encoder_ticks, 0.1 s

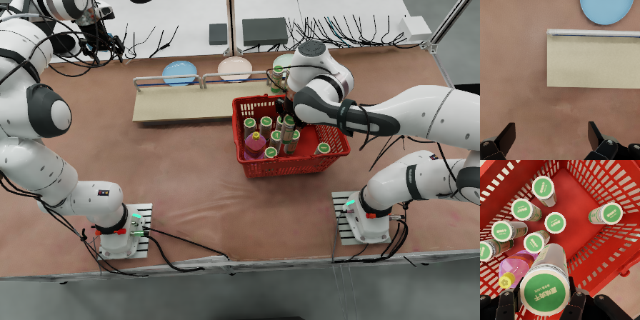R joints 26 -29 24 -138 12 112 86, 251 -189 328, 2 1 -100, -69 -73 -2, 54. L joints -2 3 0 -96 0 93 -4, 549 496 398, -9 0 -100, 1 -100 0, 89. Camera -293 11 1165, 44 -1 -90, -6 -100 -2
2339,1719,2325,481,2179,3324,3030,54,2026,2086,2049,953,2045,3101,2000,89

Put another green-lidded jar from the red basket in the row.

2288,1834,2330,679,2134,3227,3073,13,2026,2086,2049,953,2045,3101,2000,89
